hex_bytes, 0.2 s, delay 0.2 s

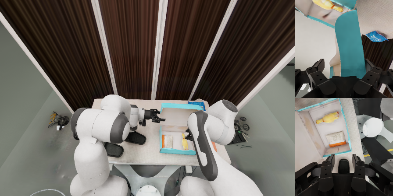R 268 727 340, -25 97 7, -31 -1 -95, 39. L 151 853 543, 98 18 3, -9 35 93, 85. Camera 1060, 3 76 65, 100 -3 0

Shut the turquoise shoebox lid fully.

8008008008008008008B782D77F7DA82380B9C7000
